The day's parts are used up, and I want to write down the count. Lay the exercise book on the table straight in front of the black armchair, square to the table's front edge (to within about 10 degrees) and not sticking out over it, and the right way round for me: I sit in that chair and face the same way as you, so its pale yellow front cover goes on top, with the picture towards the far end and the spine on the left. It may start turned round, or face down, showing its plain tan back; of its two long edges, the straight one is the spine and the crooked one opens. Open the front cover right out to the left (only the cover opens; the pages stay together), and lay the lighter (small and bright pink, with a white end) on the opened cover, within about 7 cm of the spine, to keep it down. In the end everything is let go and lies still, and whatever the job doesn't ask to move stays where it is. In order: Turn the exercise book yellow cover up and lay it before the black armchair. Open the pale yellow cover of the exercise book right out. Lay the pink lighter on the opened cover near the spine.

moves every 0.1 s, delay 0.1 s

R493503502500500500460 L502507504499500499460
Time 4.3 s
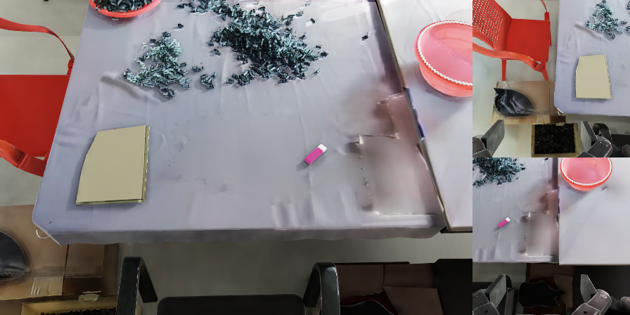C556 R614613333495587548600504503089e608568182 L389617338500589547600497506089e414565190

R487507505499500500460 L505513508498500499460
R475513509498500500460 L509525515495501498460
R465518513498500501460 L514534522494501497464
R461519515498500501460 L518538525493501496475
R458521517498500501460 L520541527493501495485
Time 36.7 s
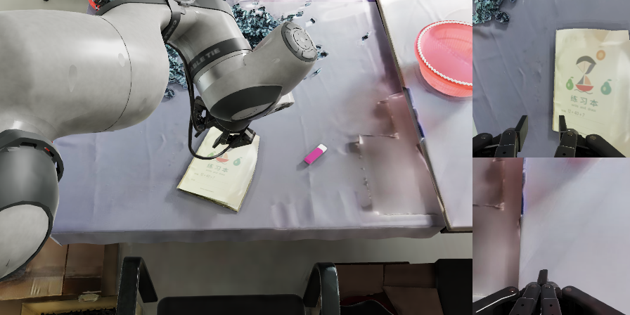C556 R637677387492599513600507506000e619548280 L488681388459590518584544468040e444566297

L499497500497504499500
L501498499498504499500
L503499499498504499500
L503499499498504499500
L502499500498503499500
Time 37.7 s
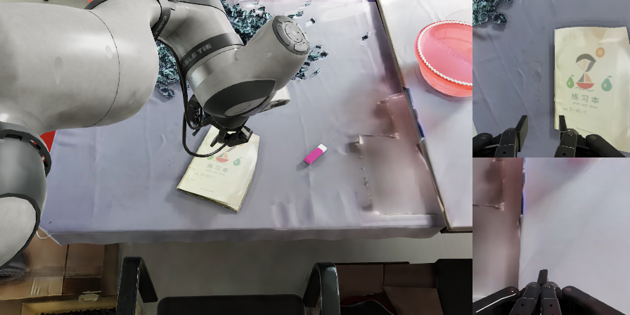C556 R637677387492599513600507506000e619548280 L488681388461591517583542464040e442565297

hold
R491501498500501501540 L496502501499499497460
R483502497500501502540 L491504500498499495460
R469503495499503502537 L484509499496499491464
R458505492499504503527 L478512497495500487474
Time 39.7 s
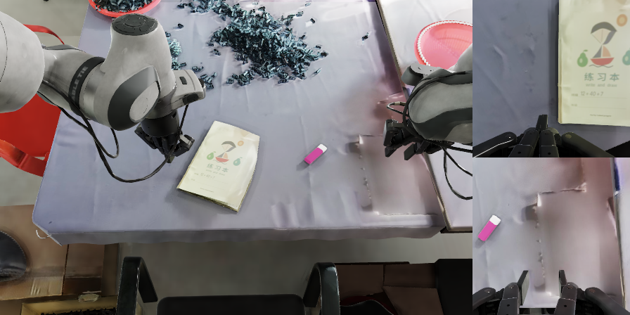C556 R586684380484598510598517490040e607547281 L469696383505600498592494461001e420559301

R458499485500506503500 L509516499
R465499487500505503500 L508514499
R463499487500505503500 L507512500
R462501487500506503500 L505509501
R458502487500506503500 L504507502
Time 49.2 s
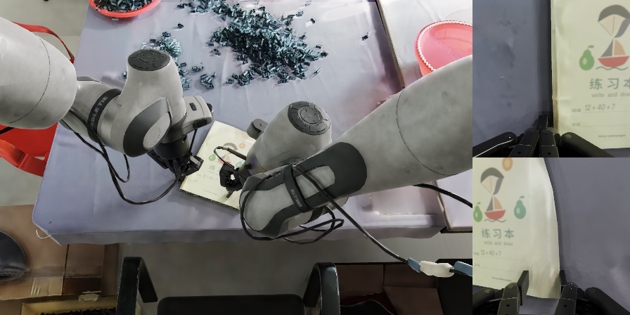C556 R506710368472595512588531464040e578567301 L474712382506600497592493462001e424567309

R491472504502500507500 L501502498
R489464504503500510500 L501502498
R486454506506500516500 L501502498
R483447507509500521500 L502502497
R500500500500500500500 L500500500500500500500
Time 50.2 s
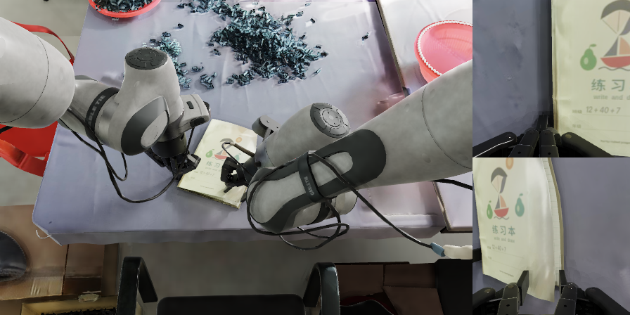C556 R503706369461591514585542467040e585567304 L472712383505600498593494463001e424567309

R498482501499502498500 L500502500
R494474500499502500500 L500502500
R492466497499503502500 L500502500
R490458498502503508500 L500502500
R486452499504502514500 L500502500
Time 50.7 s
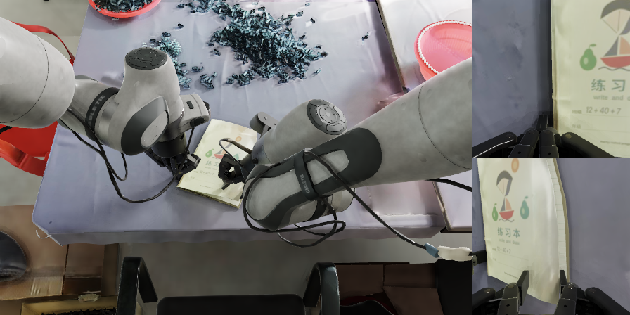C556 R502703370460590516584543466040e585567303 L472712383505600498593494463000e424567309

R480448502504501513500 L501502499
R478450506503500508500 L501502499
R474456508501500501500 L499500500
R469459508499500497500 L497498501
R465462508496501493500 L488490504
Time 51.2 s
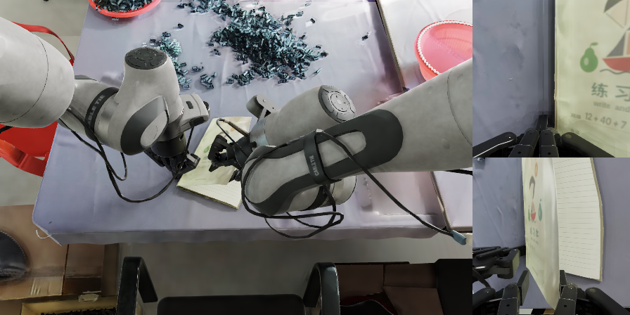C556 R493690374451585519579552468040e588564302 L472712383505600498593494463001e424567309

R466464509495502492500 L481483508
R476470507496502493500 L480482508
R486476505497502495500 L476477510
R496484503497502495500 L477473509
R502488501497502496500 L479471507
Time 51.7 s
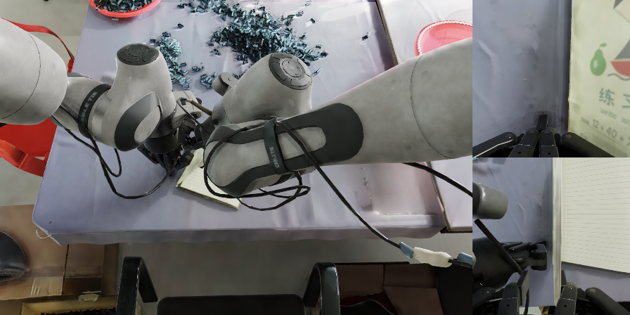C556 R482683377457589517582546467040e578563297 L467711386505600498593494464001e422567309

R502489500497502496500 L482471505
R500489498497502497500 L484472503
R499489497497502498500 L486474502
R499489497497502498500 L487476501
R499490497498501498500 L487476500
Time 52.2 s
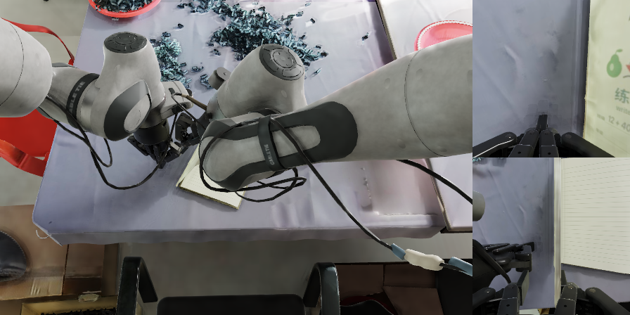C556 R481682378459590516583544466040e577563296 L462708388505600498593495464001e420565308

R500491498498501498500 L487477500
R500491497497501498500 L488477500
R500492497497502498500 L491479499
R501492497497502498500 L493481498
R501493497498502499500 L494482497
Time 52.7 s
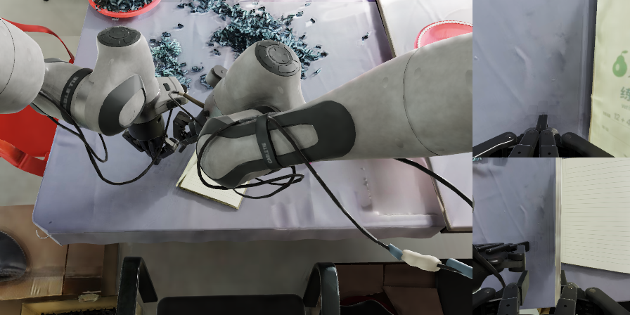C556 R481682379460590516584543467040e576563296 L460706389505600498593495464001e419564307

R501493496 L494482497
R501493496 L494483497
R501493496 L494484497
R502493497 L495489496
R502494497 L497494495
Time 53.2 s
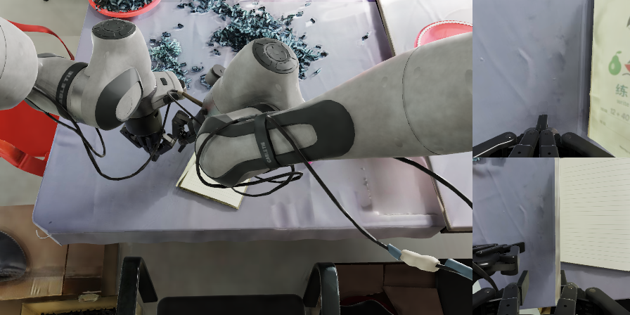C556 R481681378460591515583542465040e576563296 L459702389506600498593494463001e418563306

R503495497 L499499496
R502497498 L500502497
R502499498 L501503500
R502501498 L501503502
R502502498 L501502503
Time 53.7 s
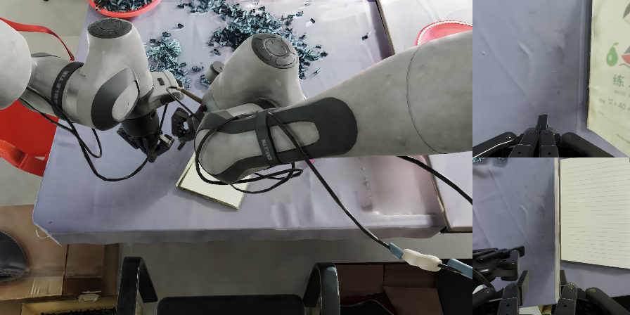C556 R481679378461591515583542465040e576563295 L459701387505600497592494462001e417561305

R502501498 L501501503
R502501499 L501501503
L501501503
L501501503
L501501503
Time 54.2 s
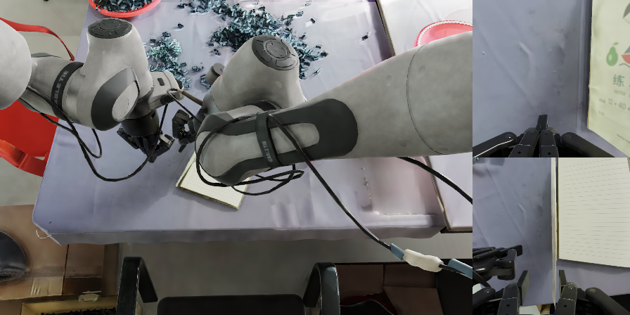C556 R481680378461591514584542465040e576562295 L459701387505600497592494462001e417561305

L501501503
L501502503
L501502503
L501502502
L500502502
L500502502
R499500500500500500460 L488494506
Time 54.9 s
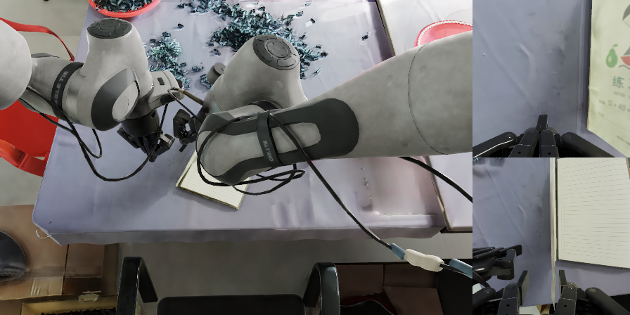C556 R481680378461591515584542464040e576562295 L459701388506600498592494462001e417561305

R499500500500500500460 L476486510501499500500
R499500500500500500463 L467481513
R499500500500500500473 L458478507
R499500500500500500483 L454477500
R499500500500500500493 L454477492
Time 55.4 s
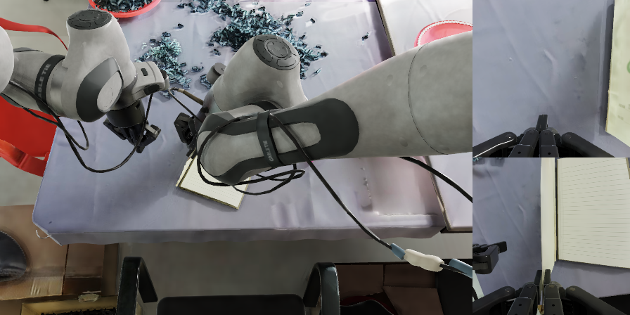C556 R481680378461591515584542464004e577562295 L448698394507600500593494464001e413560304

R500500499501498500500 L453479484
R502500497501497500500 L452481479
R503500495501495500500 L451482477
R507500492501491500496 L450482476
R511500489501488501496 L450482476
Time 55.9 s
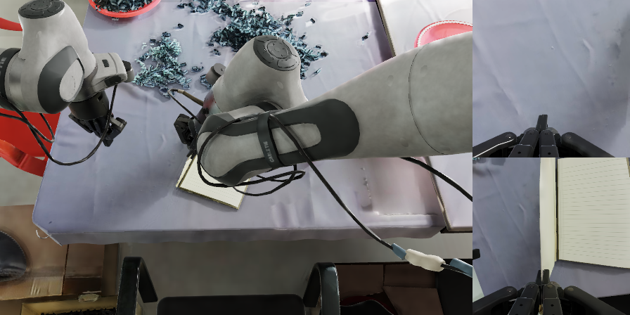C556 R481680377460591514585542467004e578562295 L431694393507600501593494464001e407556300

R515500487501486501496 L451482476
R518500486500484500496 L452482476
R519499484500483500496 L453482476
R519499483499483500496 L454483476
R515499485498487500496 L468486478
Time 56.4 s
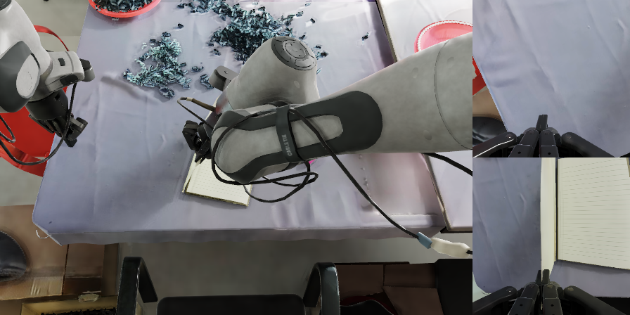C556 R486680374458590510589543484004e583561296 L412690390506600501593494464001e403553295

R514499485498488500496 L473486479
R512499486498488500496 L477487480
R511499486498489500496 L478488481
R511499487497490499496 L479488482
R510499488497491499496 L481489482
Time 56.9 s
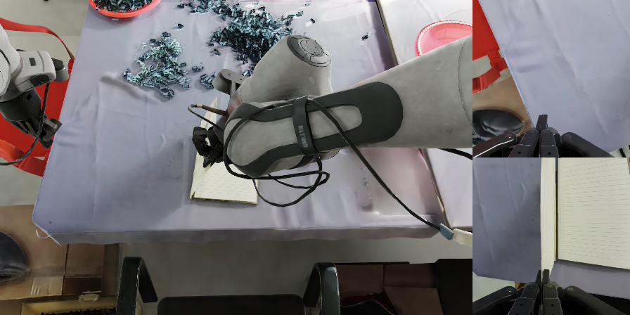C556 R490680371457590505590543495004e587560296 L403688388506600501593495464001e400551293

R509499489497492499496 L486490483
R508499490497493500496 L489490483
R508499491497494500496 L491490484
R508499491497495500496 L491490484
R508499491497495500496 L490490484
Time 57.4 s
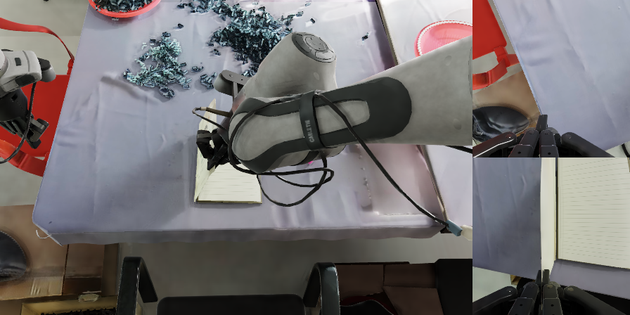C556 R492680370457590502590543500004e589559296 L398687387506600501593495464001e399550291

R507499491497495500496 L490491484
R506499492497495500496 L493491484
R505499492497496500496 L496492485
R505499493497497500496 L499492485
R504499493497498500496 L500493486
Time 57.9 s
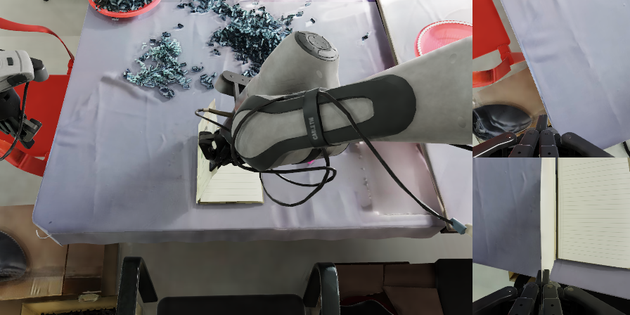C556 R493680369457590500590543503004e590559296 L395687387506600501593495464001e399550290

R503499494 L500493486
R502499496 L500493486
R500499498 L500493488
L500494491
L500496495
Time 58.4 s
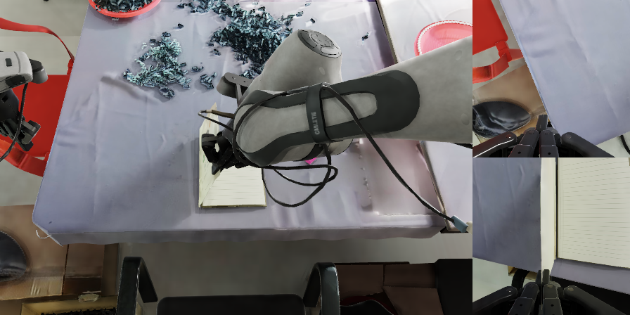C556 R494680367458590497590543503004e590558296 L396685383506600499593494463001e399549289

R499499502 L500499498
R499499502
R499499502 L500502502
R499499502 L500502502
R499499502 L500502503
R499499502 L500502503
R499499502 L500502503
R499499502 L500502503
R499499502 L500502503
R499499502 L500502503
R499500502501500500536 L500502503
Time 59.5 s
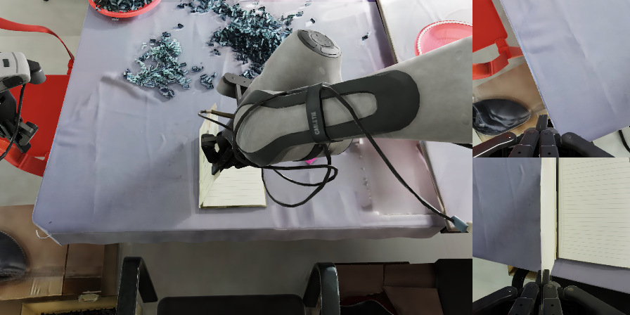C556 R494680367457590497590543503004e590558296 L396684382506600499593494463001e399548287

R499500502501500500536 L500502503
R499500502501500500534 L500501503
R499500502501500500524 L500500503
R499501501501500500515 L500500503
R499501501500500500505
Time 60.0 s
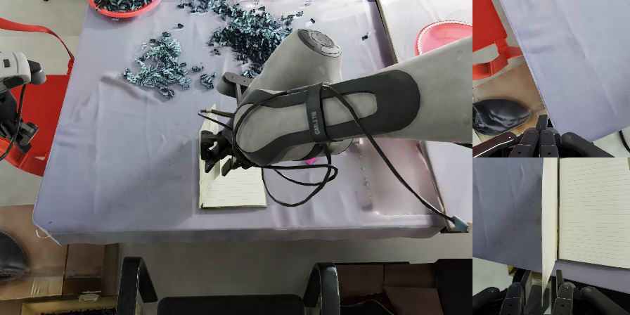C556 R494679367457590498590543503040e590558296 L395685383506600498593494463001e399548288

hold
hold
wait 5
R493499501
R487498501
R475495501
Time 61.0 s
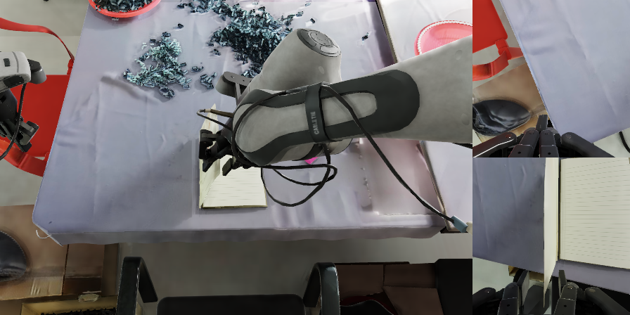C556 R492679368457590498590543504040e589559296 L395685383506600499593494463001e399548288

R464494501
R457500505
R454506508
R463510509498502499500
R464514512497502499500
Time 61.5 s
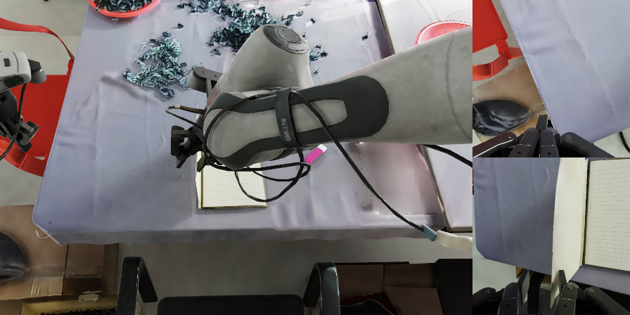C556 R477677368456590500590544505040e582562297 L396685383506600499593494463001e399548288

R463516515497502499500
R467515515497501498500
R464519515497501498500
R463522516497501498500
R468522514497501498500
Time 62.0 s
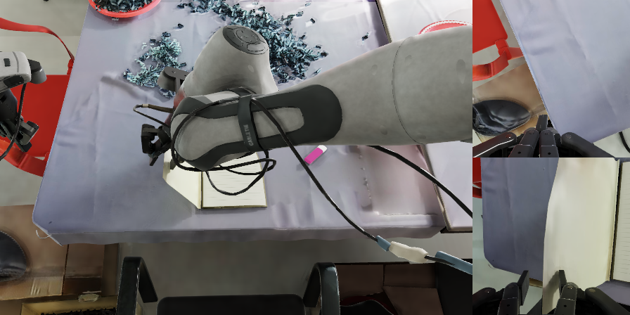C556 R464680372456590500590544505040e574571302 L395685383506600499593494463001e399548288

R469529515497502499500
R471535516498502499500
R477534515498502498500
R479539514498502498500
R481541513497501498500
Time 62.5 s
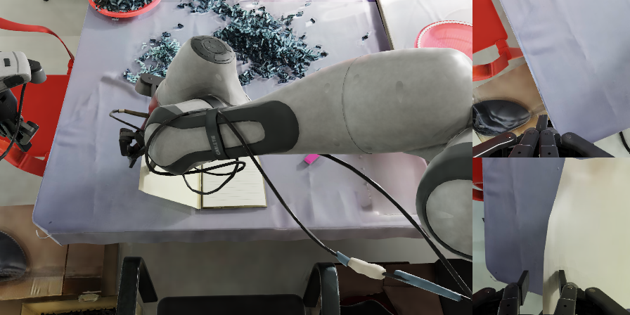C556 R453690375456590500590544505040e565583306 L395685383506600499593494463001e399548288

R485539510497501498500
R489536508498502498500
R494527506498502498500
R497520505498502498500
R500512505
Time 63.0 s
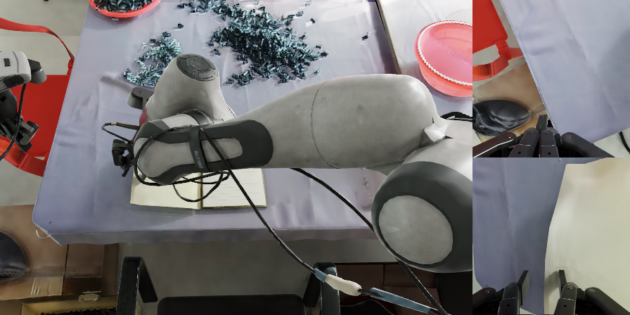C556 R448700377456590499590544505040e560593308 L395685383506600499593494463001e399548288

R502508504
R504501503498502498500
R504496502498501498500
R505482501
R506470500498501498500
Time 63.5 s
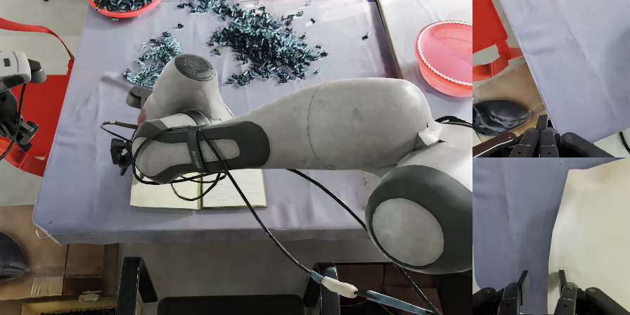C556 R447700378456590499590544504040e560594308 L395685383506600499593494463001e399548288

R517464500498504496500
R529462500497506495500
R545474501496509493500
R558487500495510492500
R563497499495511492500
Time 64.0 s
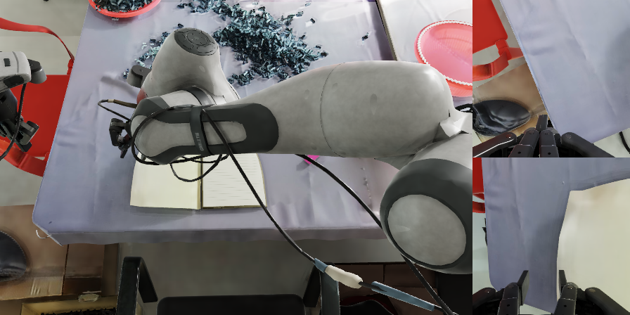C556 R452688383458591502591542498040e562587306 L395685383506600499593494463001e399548288

R565502497494512492500
R564503496494513493500
R562502495494513493500
R547500492495510495500
R546500492495510495500
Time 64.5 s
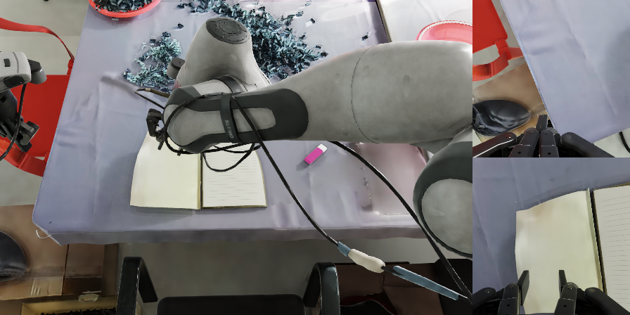C556 R472689387466594504593534484040e568579305 L395685383506600499593494463001e399548288

R547500492495510495500
R553501494495512495500
R544500492496509496500
R545499493496510496500
R547499493495510495500
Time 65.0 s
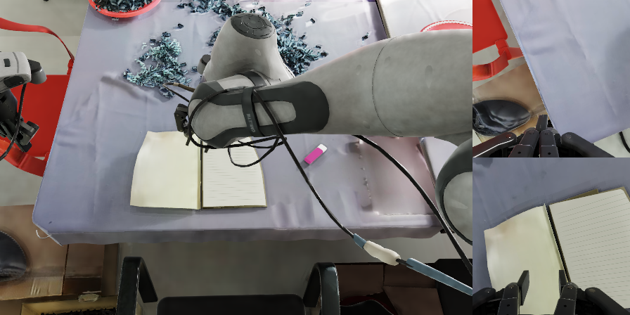C556 R486690390472596505592528474040e572575304 L395685383506600499593494463001e399548288

R552500494495512495500
R542500492495509496500
R544500491495510496500
R546500491495510496500
R551501492494512495500
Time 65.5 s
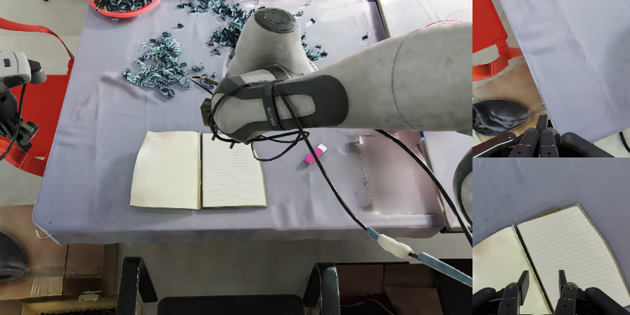C556 R500691394478597507590523463040e575571303 L395685383506600499593494463001e399548288

R541500490495509496500
R542500491495510496500
R543500491494510496500
R549501492494512495500
R540500490495509496500
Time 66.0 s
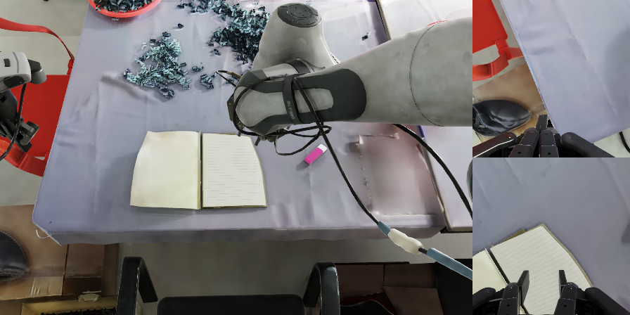C556 R515691397484599506586517452040e577569302 L395685383506600499593494463001e399548288

R541500491495509496500
R543500491495510496500
R549501492495511495500
R539501491495509496500
R541501491495509496500
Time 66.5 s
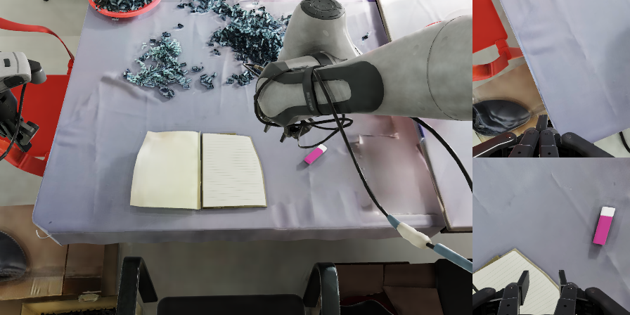C556 R530692400490599506580511442040e580568302 L395685383506600499593494463001e399548288

R542501491495510495500
R544502492495510495500
R538501491495509496500
R534504490496507496500
R528506490496506497500
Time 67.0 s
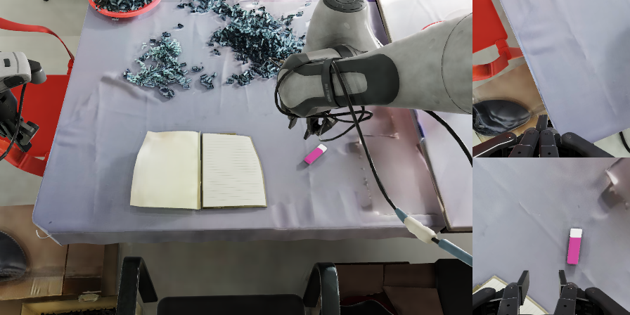C556 R543693403495600504574506433040e582567302 L395685383506600499593494463001e399548288

R524507489496505497500
R521508489496505497500
R519508489497504497500
R516508490497504498500
R513510490497503498500
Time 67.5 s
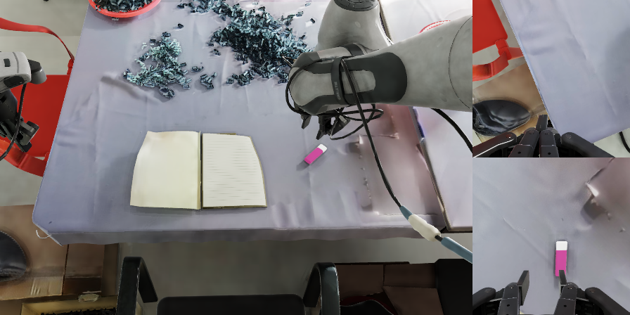C556 R549694403498600503571504429040e583567303 L395685383506600499593494463001e399548288

R511512490497502499500
R510514490497502499500
R509514490497502499500
R507512491498502499500
R505509492
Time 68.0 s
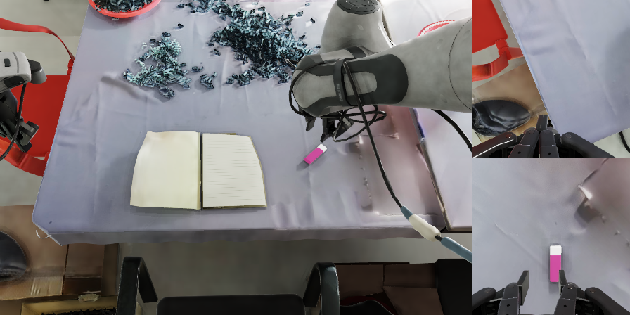C556 R551696402499600502569502428040e583568303 L395685383506600499593494463001e399548288

R504507492
R504506493
R504506493
R504506494
R502504495
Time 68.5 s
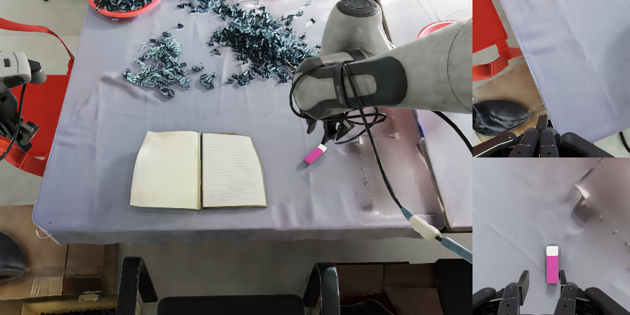C556 R552697401500600501569501427040e583568304 L395685383506600499593494463001e399548288

R500502498
hold
R498499501
hold
hold
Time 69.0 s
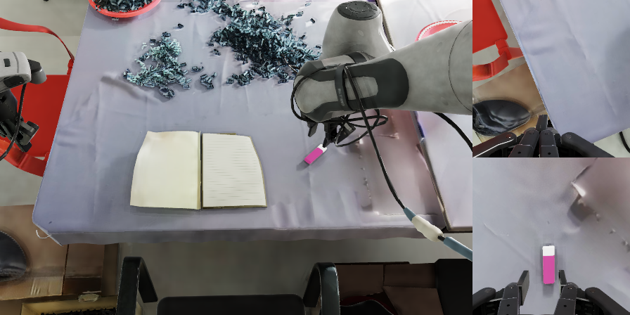C556 R553698401499600500569501427040e583568304 L395685383506600499593494463001e399548288

hold
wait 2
R501506498500500500505
R501513496500500500505
R501521495
R500525496
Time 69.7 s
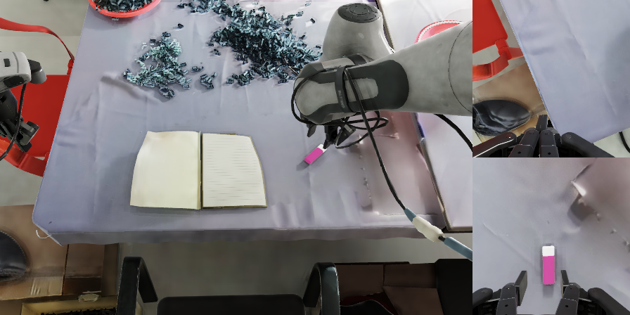C556 R553700400499600501569501427044e583569304 L395685383506600499593494463001e399548288

R499525498
R499521500
R499517501
R499514502
R499512503
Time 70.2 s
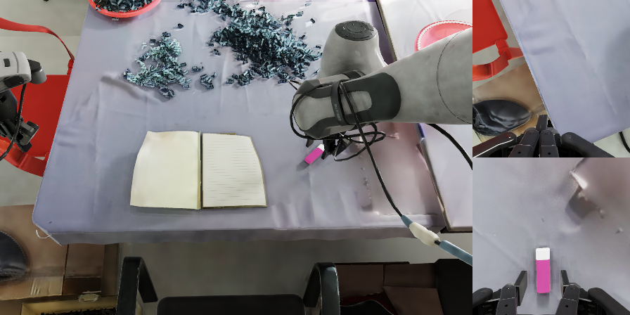C556 R553707398499600501569501427044e583571306 L395685383506600499593494463001e399548288

R499512503
R499510503
R499510504
R499509504
R499507504
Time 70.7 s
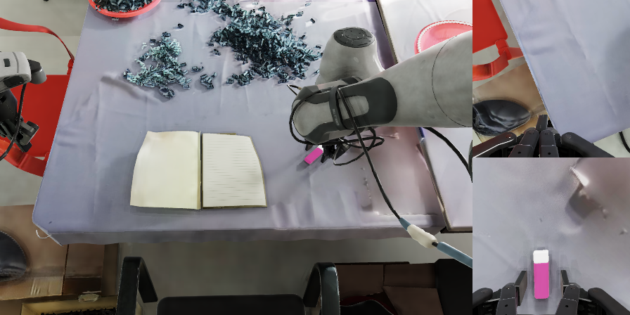C556 R553710398499600501569501427044e582572307 L395685383506600499593494463001e399548288

R498506504
R498504504
R498503505
R498503505
R499503505
R499503505
R499502504
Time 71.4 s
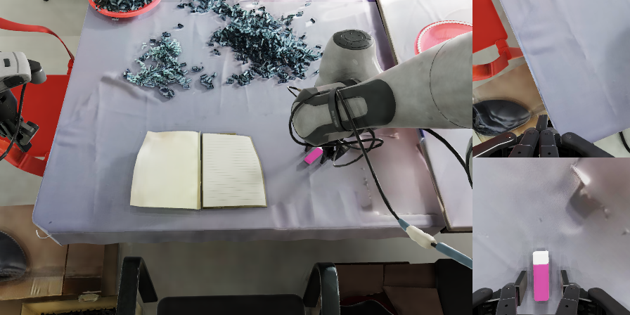C556 R553711398499600501569501427044e582573307 L395685383506600499593494463001e399548288

R499502503
hold
hold
hold
hold
